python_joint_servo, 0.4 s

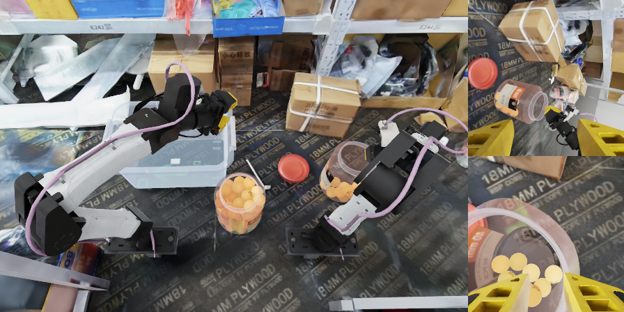R joints -48 90 51 -30 -26 -51, 270 -465 233, 54 5 -84, 12 -99 1, 25. L joints -39 68 60 -21 10 -83, 277 9 435, 56 -66 -49, 30 -39 87, 47. Camera -197 -12 1011, 50 1 -86, 1 -100 0
right.servo_j([-0.843, 1.569, 0.886, -0.527, -0.453, -0.887])
right.gripper.move(0.025)
left.servo_j([-0.678, 1.194, 1.044, -0.374, 0.168, -1.456])
left.gripper.move(0.047)

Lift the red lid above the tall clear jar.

right.servo_j([-0.606, 1.546, 0.980, -0.677, -0.353, -0.884])
right.gripper.move(0.026)
left.servo_j([-0.727, 1.263, 1.005, -0.237, 0.373, -1.369])
